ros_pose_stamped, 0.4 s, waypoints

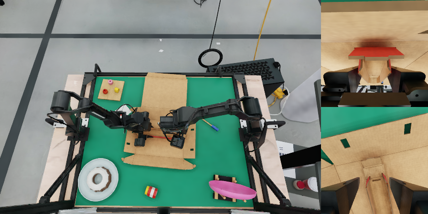R -14 -86 60, -1 -1 -100, -95 30 1, 49. L 2 68 15, -6 -70 -71, 100 -9 1, 45. Camera -284 9 1012, 40 1 -91, 1 -100 -1
right_pose: {position: {x: -0.0144, y: -0.0858, z: 0.0601}, orientation: {x: 0.591, y: -0.807, z: 0.002, w: 0.007}}
right_gripper: {position: 0.0493}
left_pose: {position: {x: 0.0022, y: 0.0678, z: 0.0149}, orientation: {x: 0.685, y: 0.620, z: -0.280, w: 0.261}}
left_gripper: {position: 0.0449}

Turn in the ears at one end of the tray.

right_pose: {position: {x: -0.0129, y: -0.0801, z: 0.0490}, orientation: {x: 0.665, y: -0.747, z: 0.000, w: 0.004}}
right_gripper: {position: 0.0518}
left_pose: {position: {x: 0.0022, y: 0.0678, z: 0.0150}, orientation: {x: 0.685, y: 0.620, z: -0.280, w: 0.261}}
left_gripper: {position: 0.0400}
